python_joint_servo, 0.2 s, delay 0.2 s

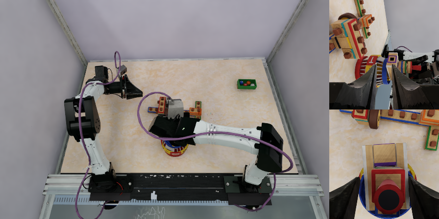R joints 72 97 80 -50 43 58, 211 19 160, 73 6 -68, 7 -100 -2, 74. L joints 6 114 81 -33 79 -14, 394 179 167, 18 -97 -17, -15 -20 97, 22. Camera -157 25 959, 50 4 -87, 1 -100 -4
right.servo_j([1.248, 1.696, 1.404, -0.867, 0.754, 1.019])
right.gripper.move(0.074)
left.servo_j([0.098, 1.995, 1.422, -0.569, 1.374, -0.242])
left.gripper.move(0.022)

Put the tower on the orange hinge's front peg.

right.servo_j([1.261, 1.718, 1.406, -0.918, 0.759, 1.071])
right.gripper.move(0.069)
left.servo_j([0.098, 1.995, 1.422, -0.569, 1.373, -0.242])
